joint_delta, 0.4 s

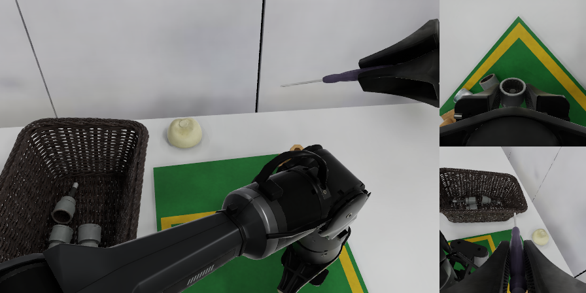R joints -13 76 -65 64 71 -110, 323 -198 339, 46 77 -44, 88 -36 30, 10. L joints -62 143 -128 7 61 -108, 299 -177 61, 24 -20 -95, -68 66 -31, 32. Camera 5 -9 583, 70 -10 -71, -14 -99 0

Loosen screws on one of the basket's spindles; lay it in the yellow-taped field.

R500500500500500500490 L489547458532519490468
